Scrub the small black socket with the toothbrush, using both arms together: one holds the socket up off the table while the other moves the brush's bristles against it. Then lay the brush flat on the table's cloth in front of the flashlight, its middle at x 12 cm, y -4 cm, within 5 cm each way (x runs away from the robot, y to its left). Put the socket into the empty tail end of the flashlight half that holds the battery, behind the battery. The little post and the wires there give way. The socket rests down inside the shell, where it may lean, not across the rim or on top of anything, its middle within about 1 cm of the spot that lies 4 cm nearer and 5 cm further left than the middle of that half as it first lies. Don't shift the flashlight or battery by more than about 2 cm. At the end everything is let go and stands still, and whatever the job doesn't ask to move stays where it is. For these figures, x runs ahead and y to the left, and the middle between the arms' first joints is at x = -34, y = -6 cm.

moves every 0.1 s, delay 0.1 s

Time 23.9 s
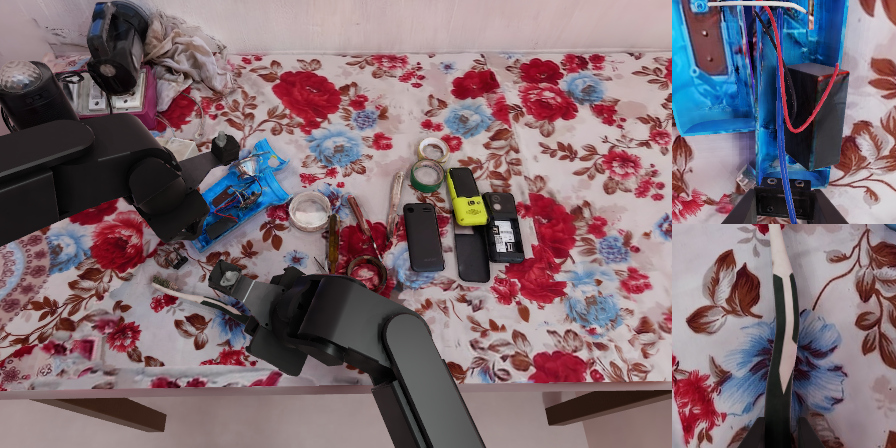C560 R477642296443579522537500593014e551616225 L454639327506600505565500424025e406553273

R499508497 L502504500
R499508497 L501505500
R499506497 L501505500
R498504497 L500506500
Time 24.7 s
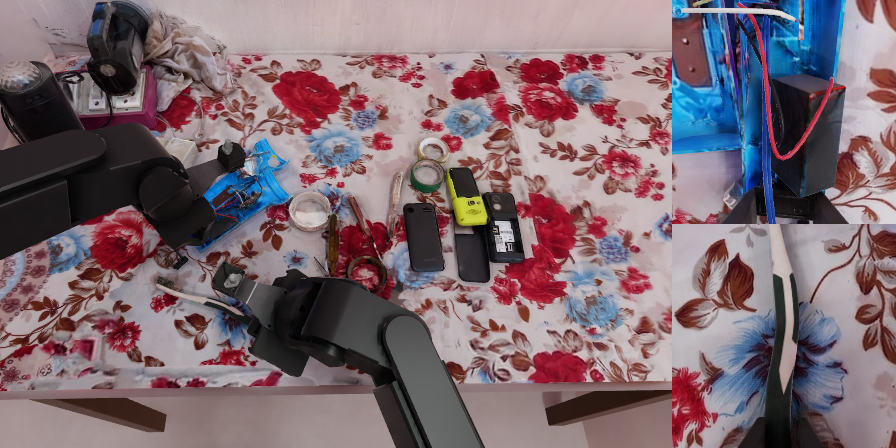C560 R477644296443579523537500593014e551616225 L455642326507600505565499424025e407555273

R498502497500499500516
R499502498500500500514
hold
hold
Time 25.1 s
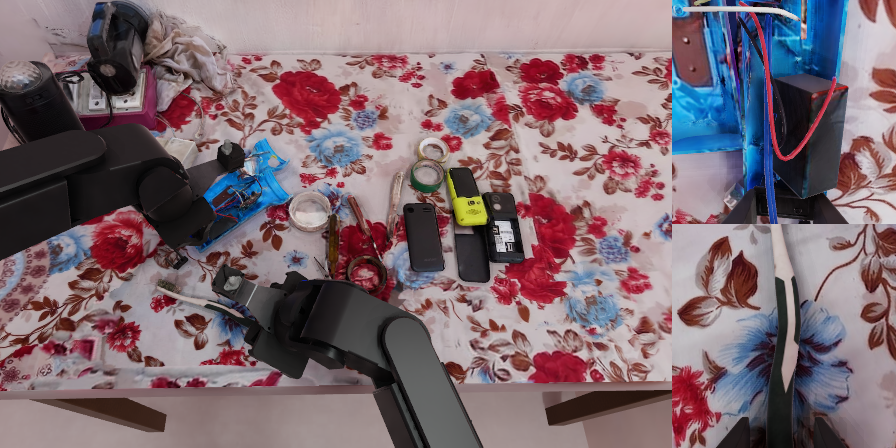C560 R477644296443579522537500593028e551616224 L455642327507600505565499424025e407555273

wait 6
L500501500
hold
L500501500500500501514
L500501500500500501510
L500501500500500500509
hold
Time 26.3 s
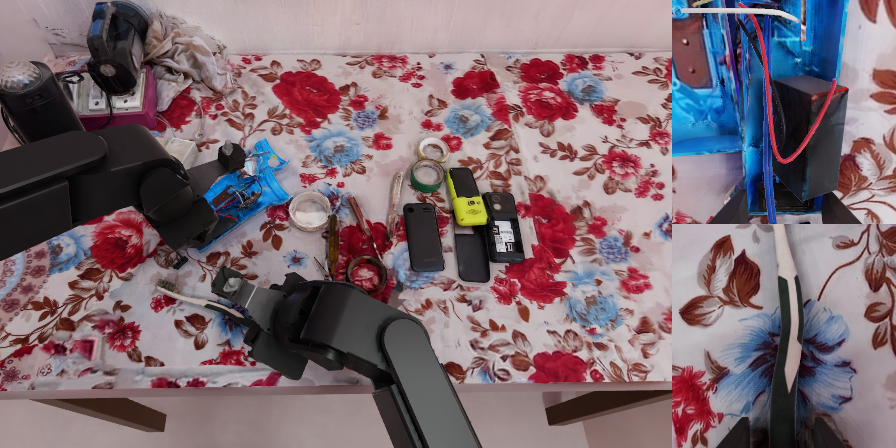C560 R477645296443579522537500593028e551616224 L455642327506600505565500424034e408555273

hold
hold
R500496500 L498496498
R500492500 L495492497
R503482499 L492480493
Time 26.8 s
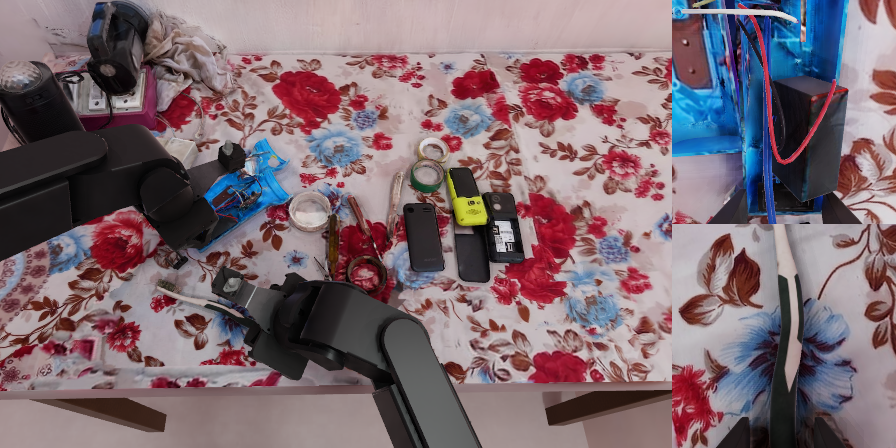C560 R478645295443580522537500593028e551616224 L455642326506600505565500424034e407555273

R506470498 L486471490
R514463497 L483462492
R523461498 L487461490
R525470500503501500500 L495470490
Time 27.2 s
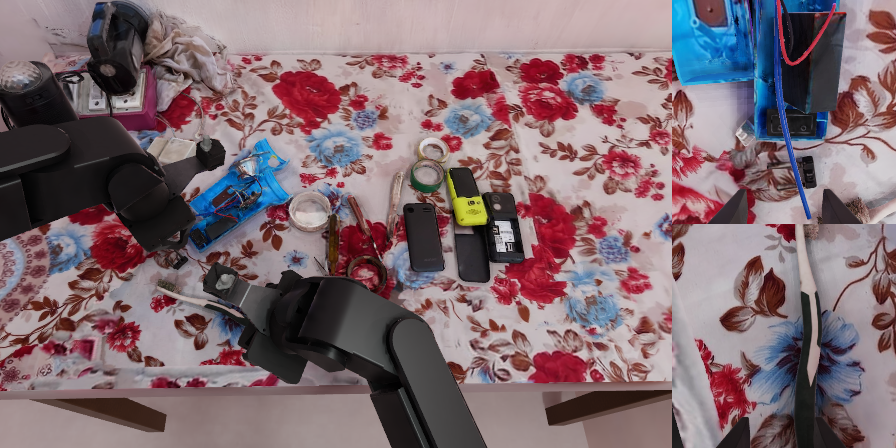C560 R479634292442579519535503594028e553615224 L449633322504600505565501424034e398549272

R520478501e527486503 L499478493500502498500
R510486501e520488505 L500487497
R509493501502499498500 L501491500e492501498
R504494503 L500493501e493502498
